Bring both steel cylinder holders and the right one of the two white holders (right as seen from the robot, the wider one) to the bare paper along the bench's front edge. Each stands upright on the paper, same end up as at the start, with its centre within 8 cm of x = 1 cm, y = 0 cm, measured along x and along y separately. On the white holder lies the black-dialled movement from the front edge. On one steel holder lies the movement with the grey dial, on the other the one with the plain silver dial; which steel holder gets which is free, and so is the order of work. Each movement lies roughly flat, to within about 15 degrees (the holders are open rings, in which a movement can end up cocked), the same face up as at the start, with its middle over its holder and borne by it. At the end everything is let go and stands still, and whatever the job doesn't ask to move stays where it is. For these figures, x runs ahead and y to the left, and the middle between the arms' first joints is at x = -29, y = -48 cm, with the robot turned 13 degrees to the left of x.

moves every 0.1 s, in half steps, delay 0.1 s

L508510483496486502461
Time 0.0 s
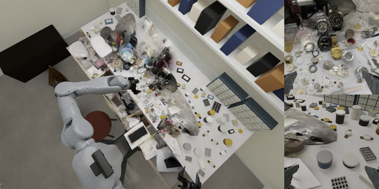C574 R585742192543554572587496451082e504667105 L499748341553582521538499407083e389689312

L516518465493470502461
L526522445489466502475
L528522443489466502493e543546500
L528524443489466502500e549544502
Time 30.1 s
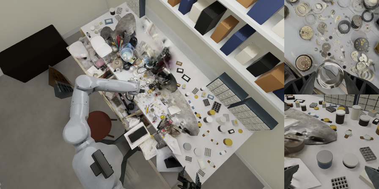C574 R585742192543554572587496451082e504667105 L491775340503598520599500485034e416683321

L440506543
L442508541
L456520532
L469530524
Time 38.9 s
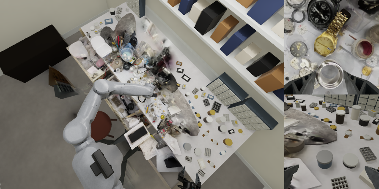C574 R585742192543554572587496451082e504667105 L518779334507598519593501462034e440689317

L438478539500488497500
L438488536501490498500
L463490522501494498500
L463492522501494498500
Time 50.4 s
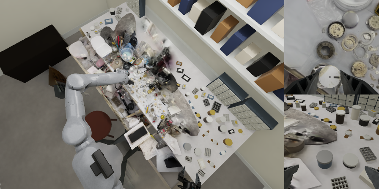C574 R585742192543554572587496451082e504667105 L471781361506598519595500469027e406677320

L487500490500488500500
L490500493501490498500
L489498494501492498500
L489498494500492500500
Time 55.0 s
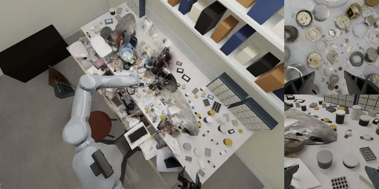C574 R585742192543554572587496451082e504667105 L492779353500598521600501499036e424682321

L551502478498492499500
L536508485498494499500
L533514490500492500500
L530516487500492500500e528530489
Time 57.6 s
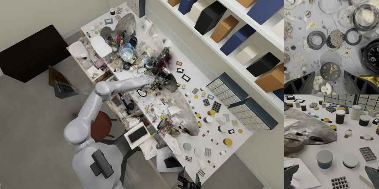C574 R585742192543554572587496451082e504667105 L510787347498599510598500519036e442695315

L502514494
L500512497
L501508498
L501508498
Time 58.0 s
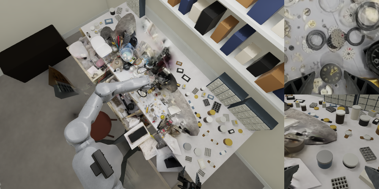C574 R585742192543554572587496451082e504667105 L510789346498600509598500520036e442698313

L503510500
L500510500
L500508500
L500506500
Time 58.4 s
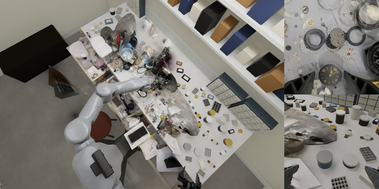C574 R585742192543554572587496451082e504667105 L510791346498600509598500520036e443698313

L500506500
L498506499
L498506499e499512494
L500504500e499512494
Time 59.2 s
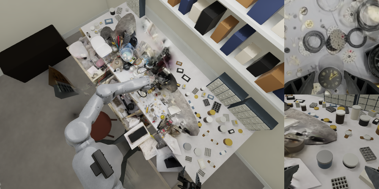C574 R585742192543554572587496451082e504667105 L510792347498600509598500520036e443700312

L501500498
L501500496
L501500496
L502500497
L501500498500500500486
L500500500500500500486
L501500498500500500492
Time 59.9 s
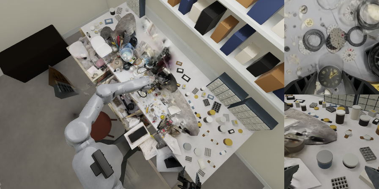C574 R585742192543554572587496451082e504667105 L510792347498600509598500520030e443700312

L501500498500500500494
L501500498500500500494
L501500498500500500494
L500500500500500500504
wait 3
L500484500
L500468500
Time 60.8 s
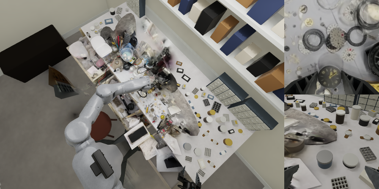C574 R585742192543554572587496451082e504667105 L510792346498600509598500520029e442700313

L480450507501502498500
L458440509501504498500
L436458512
L429478512501504498500
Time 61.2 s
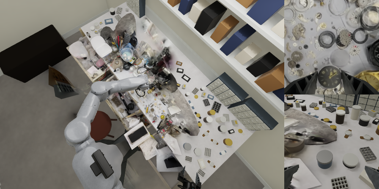C574 R585742192543554572587496451082e504667105 L505783346498600509598500517029e435696316

L433492510
L433496510500504500500
L434498508
L434500508500502500500
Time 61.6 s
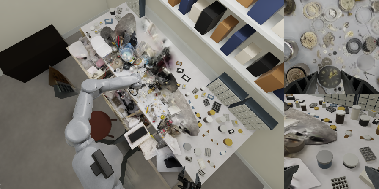C574 R585742192543554572587496451082e504667105 L492781347499600509599500514029e422693318

L461500506
L469500504500502500500
L469498504
L466500505
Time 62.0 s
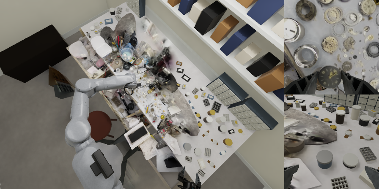C574 R585742192543554572587496451082e504667105 L484781348499600509599500513029e414692319

L472500504500502500500
L478500503
L482500504
L485502504
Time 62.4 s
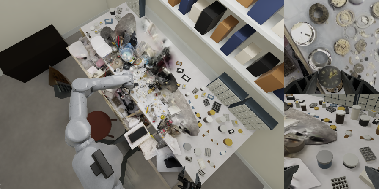C574 R585742192543554572587496451082e504667105 L479781348499600509599500512029e409690319

L486502502
L485500504
L485500504
L488500503
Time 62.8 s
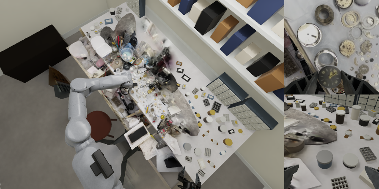C574 R585742192543554572587496451082e504667105 L477781348499600509599500512029e408689318

L492502501
L497500500
L497500500
hold
L496500502
hold
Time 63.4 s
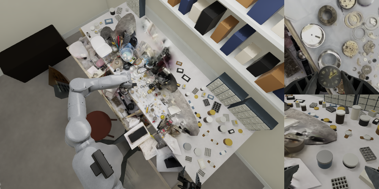C574 R585742192543554572587496451082e504667105 L476781348499600509599500512029e407689318

hold
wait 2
L500506507
L499510514
L499512514
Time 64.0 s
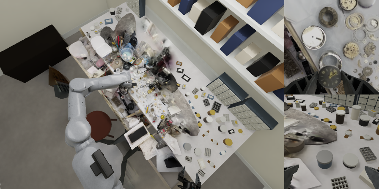C574 R585742192543554572587496451082e504667105 L475782350499600509599500512029e407689318

L502510511
L501508508
L502508504
L502512501
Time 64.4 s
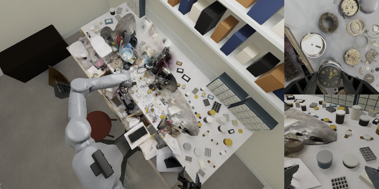C574 R585742192543554572587496451082e504667105 L475783352499600509599500512029e408690318

L501512498
L501508498
L503506500
L502504501500502500514
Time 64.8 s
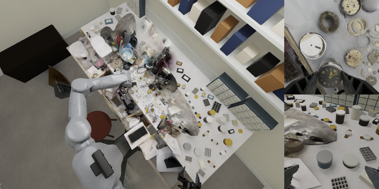C574 R585742192543554572587496451082e504667105 L475785352499600509599500512029e408691318

L500502500500502500509
L502500501502502501505
hold
hold
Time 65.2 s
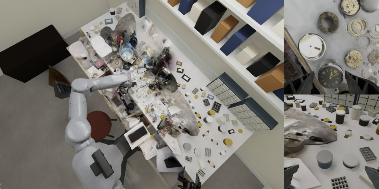C574 R585742192543554572587496451082e504667105 L475785352499600509599500511038e408691318

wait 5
L500480500
L500460500
L497428500500498497522
L494408501500498497522
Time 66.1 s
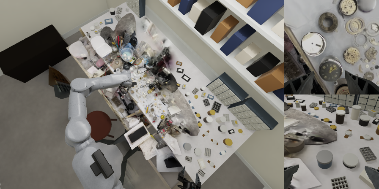C574 R585742192543554572587496451082e504667105 L475780351498600509599501510043e407689318

L492402501501500498535
L490406500501500498524
L494444501501500498513
L499478504
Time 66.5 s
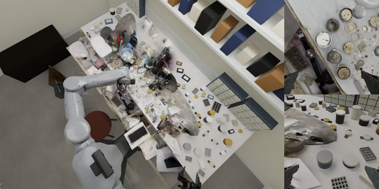C574 R585742192543554572587496451082e504667105 L473763350498600509599501511081e402683319

hold
hold
hold
hold
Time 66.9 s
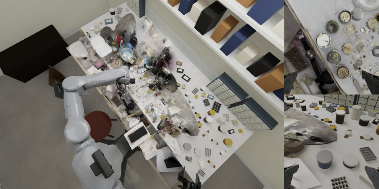C574 R585742192543554572587496451082e504667105 L473762351499600509599500511082e401682318

hold
hold
hold
hold
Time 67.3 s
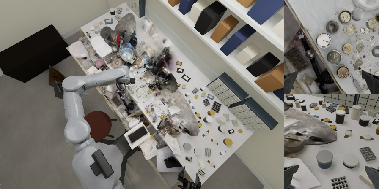C574 R585742192543554572587496451082e504667105 L473762351499600509599500511082e401682318

hold
hold
hold
hold
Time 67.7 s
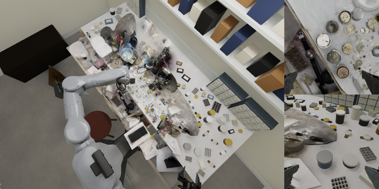C574 R585742192543554572587496451082e504667105 L473762351499600509599500511082e401682318

done
